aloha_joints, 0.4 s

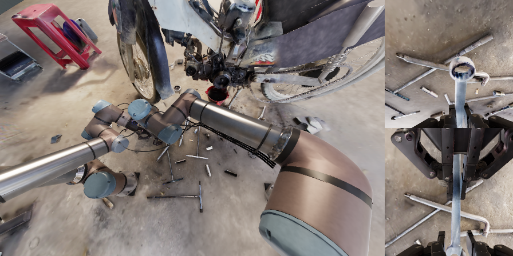R joints 148 -55 67 -102 -90 164, 269 213 177, -1 -1 -100, 97 -26 0, 33. L joints 65 -101 143 -142 -133 76, 288 281 161, -18 -68 -71, 96 -26 0, 13. Camera 72 -2 782, 41 8 -91, 8 -100 -6
[1.127, -1.757, 2.495, -2.485, -2.328, 1.330, 0.15, 2.587, -0.964, 1.174, -1.785, -1.570, 2.860, 0.37]

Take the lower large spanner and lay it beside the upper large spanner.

[1.128, -1.756, 2.495, -2.482, -2.328, 1.331, 0.00, 2.573, -1.030, 1.189, -1.716, -1.581, 2.878, 0.46]
